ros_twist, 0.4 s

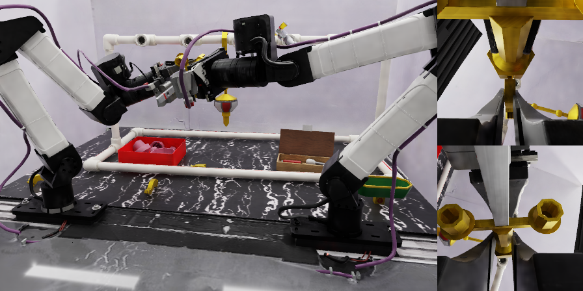R 155 15 315, 49 87 -10, -21 23 95, 20. L 222 43 320, 21 -91 35, 18 -32 -93, 12. Camera -589 -155 383, 94 15 -31, 16 -99 0

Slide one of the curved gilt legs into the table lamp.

right_twist: {linear: {x: -0.001, y: 0.000, z: 0.000}, angular: {x: 0.00, y: 0.00, z: 0.00}}
right_gripper: {position: 0.006}
left_twist: {linear: {x: -0.022, y: 0.007, z: -0.006}, angular: {x: 0.00, y: 0.00, z: 0.00}}
left_gripper: {position: 0.000}
